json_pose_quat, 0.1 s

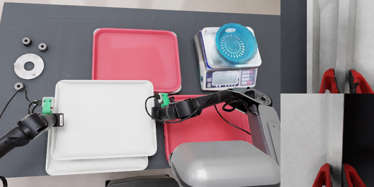R 328 13 107, 11 27 -96, -3 -96 -27, 8. L 338 449 105, 27 0 -96, -2 -100 0, 10. Camera 183 206 1010, 27 -14 -95, -7 -99 13
{"right": {"position": [0.328, 0.013, 0.107], "rotation": [0.137, -0.989, 0.021, -0.051], "gripper": 0.008}, "left": {"position": [0.338, 0.449, 0.105], "rotation": [0.001, 0.990, -0.011, 0.138], "gripper": 0.010}}

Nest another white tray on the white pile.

{"right": {"position": [0.315, 0.020, 0.104], "rotation": [0.137, -0.989, 0.019, -0.049], "gripper": 0.000}, "left": {"position": [0.325, 0.459, 0.103], "rotation": [-0.001, 0.990, -0.011, 0.139], "gripper": 0.000}}
